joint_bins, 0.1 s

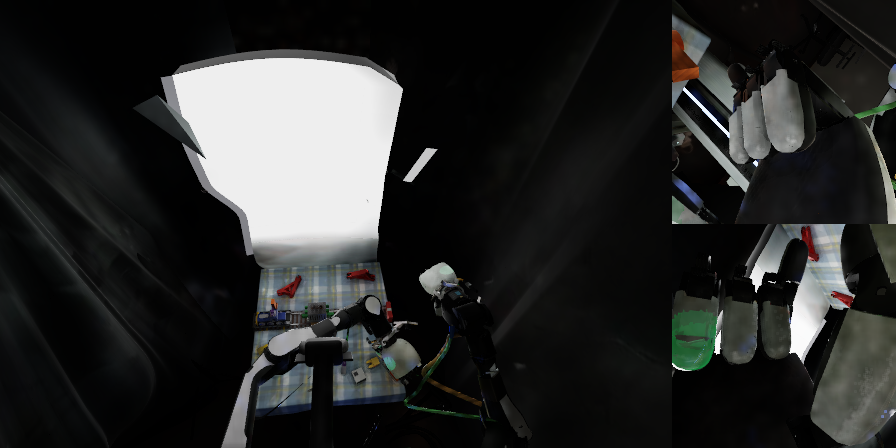R joints 45 -30 50 -24 -66 -80, 419 -330 249, -5 34 -94, -99 -17 0, 30, tips 53 106 65, 60 52 70, 27 85 -6, 44 78 -15, 57 75 -29. L joints 11 -130 116 116 -86 1, 284 -212 70, -25 24 -94, -82 -57 7, 68, tips 35 -119 75, 40 -28 83, 19 -77 4, 34 -75 -9, 48 -74 -22. Camera -47 -45 1183, 64 0 -77, -3 -100 -3

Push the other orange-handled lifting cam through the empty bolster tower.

128 128 128 128 128 128 98 128 128 128 128 128 128 128 128 128 128 128 128 128 128 128 127 129 125 129 130 127 136 128 130 128 128 126 128 128 128 128 128 128 128 128 128 128
